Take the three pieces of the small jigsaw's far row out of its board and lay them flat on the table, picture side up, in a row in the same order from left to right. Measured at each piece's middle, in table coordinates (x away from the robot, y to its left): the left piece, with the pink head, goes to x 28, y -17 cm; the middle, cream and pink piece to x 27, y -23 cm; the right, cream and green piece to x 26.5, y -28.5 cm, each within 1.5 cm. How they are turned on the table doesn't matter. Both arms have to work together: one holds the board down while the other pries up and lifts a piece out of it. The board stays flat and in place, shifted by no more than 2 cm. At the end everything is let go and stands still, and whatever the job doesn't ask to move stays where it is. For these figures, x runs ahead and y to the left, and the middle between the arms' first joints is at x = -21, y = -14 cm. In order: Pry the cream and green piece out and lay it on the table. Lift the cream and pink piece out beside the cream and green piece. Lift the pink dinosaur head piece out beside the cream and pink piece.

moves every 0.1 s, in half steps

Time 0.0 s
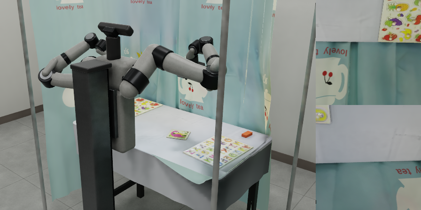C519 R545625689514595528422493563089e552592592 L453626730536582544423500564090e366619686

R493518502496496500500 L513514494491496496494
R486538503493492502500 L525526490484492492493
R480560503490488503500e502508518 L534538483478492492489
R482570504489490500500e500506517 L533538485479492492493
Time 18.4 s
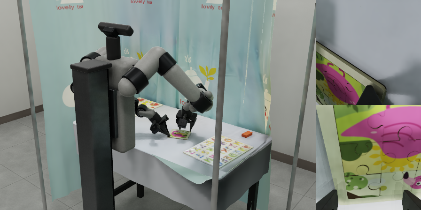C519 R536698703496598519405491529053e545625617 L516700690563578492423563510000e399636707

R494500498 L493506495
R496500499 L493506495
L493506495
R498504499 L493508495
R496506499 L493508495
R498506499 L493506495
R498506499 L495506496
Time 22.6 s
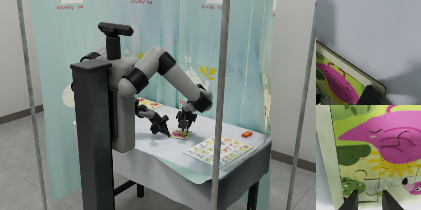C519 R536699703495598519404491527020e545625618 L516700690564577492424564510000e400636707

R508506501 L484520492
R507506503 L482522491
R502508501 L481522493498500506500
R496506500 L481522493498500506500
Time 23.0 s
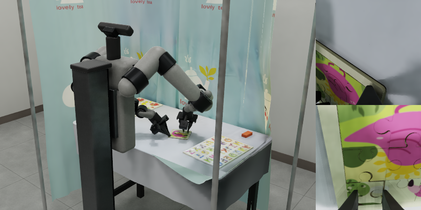C519 R537700703496598519404491526020e545625618 L516700690564576492424565510000e400636707

R495504502 L481522493497500507500
R492502504 L479522492497500507500
R490500505 L481522493499502508500
R493494506 L481522493497502507500
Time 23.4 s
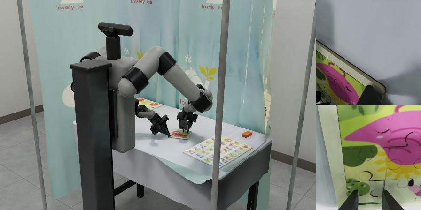C519 R537700703496598518404492527020e545625619 L516700690564576492425565510000e400636707

R494488504 L481522493497500507500
R495490502e505486504 L481522493499500508500
R495488502e505486504 L481522493499500508500
R499488502 L479522492497502507500
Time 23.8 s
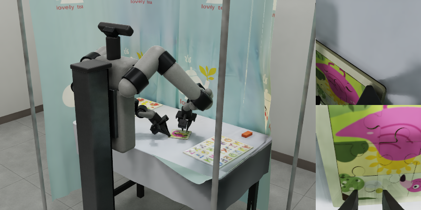C519 R536699704496598518404491526020e546624619 L516700690564576492425565510000e400636707

R502492501500500500534 L479522492497500507500
R499496502500500500534 L481522493499500508500
R497496501500500500521 L481522493499500508500
L481522493497502507500
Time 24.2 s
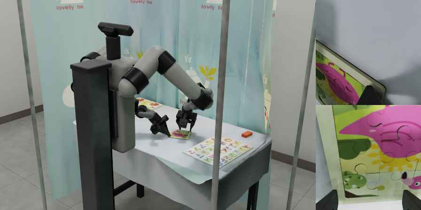C519 R536698704496598518404491527053e546623619 L516700690564576492425565510000e400636707

L479522492497502507500
L481522493499500508500
L481522495499500508500
R500502500 L481522493499502508500
R500504500 L479522492497502507500
R500506500 L481522493499500508500
R500508500 L481522493499500508500
R500510500 L479522492499502508500
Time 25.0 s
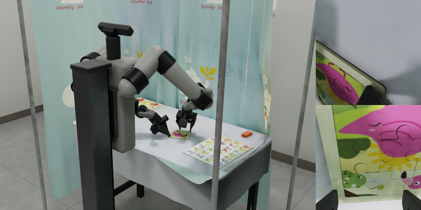C519 R537698704497598518404492527053e546623619 L516700690564576492425565510000e400636707

R500510500 L479522492497502507500
R497510501 L479522492497502507500
R496512500 L481522495499500508500
R496510499 L481522493499500508500
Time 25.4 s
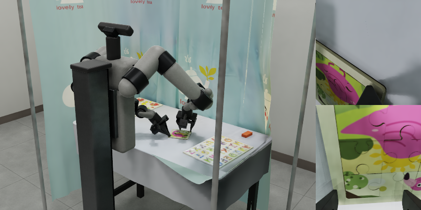C519 R537699704497598518404492526053e546623619 L516700690564576492425565510000e400636707

R496508499 L481522493499500508500
R496506499 L479522492497502507500
R498506499 L479522492497502507500
R498506499 L481522493499500508500
R498506499 L481522495499500508500
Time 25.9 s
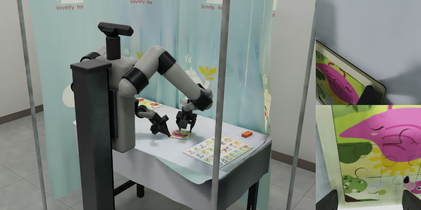C519 R536699704497598518404492526053e545624619 L516700690564576492425565510000e400636707

L479522492499502508500
L481522493497502507500
L481522493497500507500
R498498499 L479526494499500508500
R498494499 L479528494499500508500
R499492502499500502491 L477530493499502508500
R500492500500500500491 L475534493497502507500
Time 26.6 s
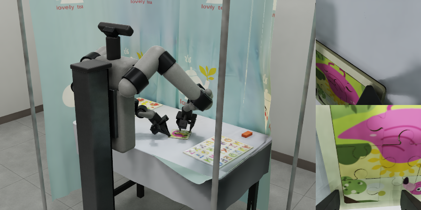C519 R536700704496598518404492526050e545624619 L516700690564576492425565510000e400636707

R498494499500500500486 L475536493497500507500
R500496500500500500492 L472538494498500510500
R502498501 L472538494498500510500
R503502499 L472536494498500510500
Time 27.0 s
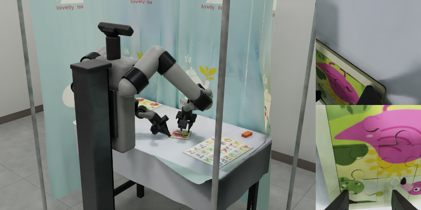C519 R536699704496598518404491527035e545624619 L517700690566575492426566510000e400636707

R501504498 L472536494498500510500
R500504500 L472536494498500512500
R500504500 L472536494498500512500
R500504500 L472536496498500512500
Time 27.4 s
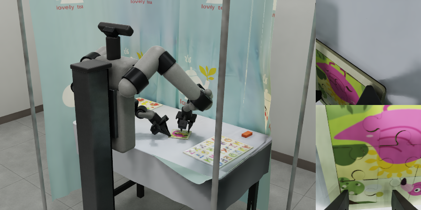C519 R536700704496598518404491526035e545624619 L517700690566575492426566510000e400636707

R500504500500498500495 L472536494498500512500
R500504500500498500495 L472536496500500513500
R498504499499500502493 L472536496498500512500
R496502500 L471536493498500512500
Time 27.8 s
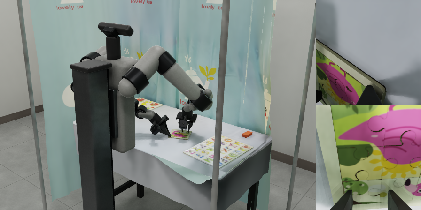C519 R537700704497598518404492526029e545624619 L517700690566575492426566510000e400636707

R496502500499500502494 L472536494498500512500
R496502500 L472536494498500512500
R494502500 L472536496500500513500
R493500502 L472536496498500512500
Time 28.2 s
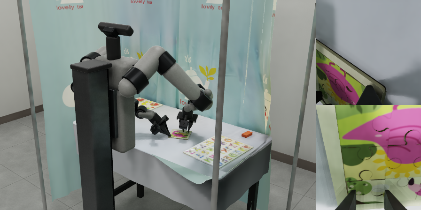C519 R537700704497598518404492527023e545624619 L517700690566575492426566510000e400636707

R493500502 L471536493498500512500
R493500502 L472536494498500512500
R496500500 L472536494498500512500
R496500500 L472536496498500512500
L472536496500500513500
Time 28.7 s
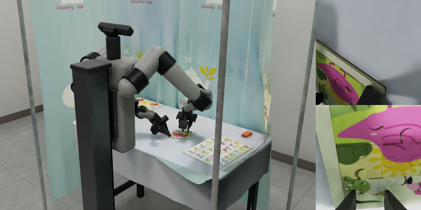C519 R537700704496598518404492526023e545624620 L517700690566575492426566510000e400636707

L472536494498500512500
L472536494498500512500
L472536494498500512500
L472536496498500512500
L472536496498500512500
R501498498 L472536494498500512500
R501494498 L472536494498500512500
R503488499 L472536496500500513500
R504486500 L472536494498500512500
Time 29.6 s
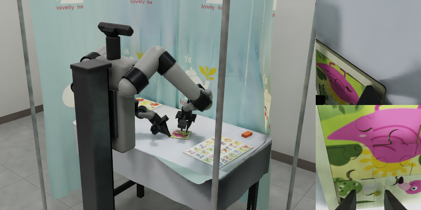C519 R535700704494598518404489527023e545624620 L517700690566575492426566510000e400636707

R509488499500500496527 L471536493498500512500
R509492499500500496527 L472536494498500512500
R510494502501498496517 L472536494498500512500
R508494501 L472536494498500512500
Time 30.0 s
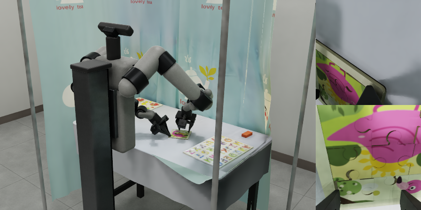C519 R535699704494598518404489527049e545624619 L517700690566575492426566510000e400636707

R508494501 L472536496500500513500
R508496501 L472536496500500513500
R506498500 L471536493498500512500
L471536493498500512500
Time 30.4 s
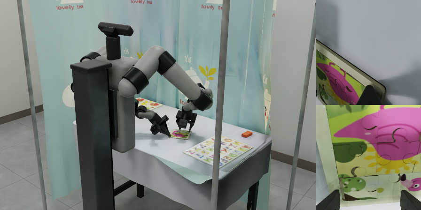C519 R536699704495598518404490526049e546624619 L517700690566575492426566510000e400636707

L471536493498500512500
R500502500 L471536493498500512500
R500504500 L471536493498502512500
R500506500 L472536494498500512500
